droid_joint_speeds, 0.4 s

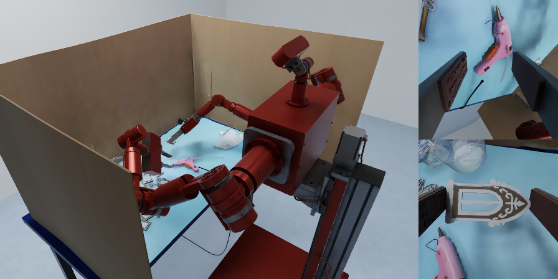R joints 146 -92 -100 -50 39 67 -15, 619 -80 87, 51 57 -64, 49 -81 -33, 79. L joints -138 -86 136 -70 -68 75 -74, 501 74 96, -3 -69 -73, 55 -62 56, 44. Camera -256 804 924, 49 -67 -56, -81 -59 0

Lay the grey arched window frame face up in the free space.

[0.11, -0.04, -0.13, 0.17, -0.21, -0.10, 0.02, 0.28, -0.12, -0.03, 0.30, -0.06, 0.27, 0.13, -0.07, 0.55]
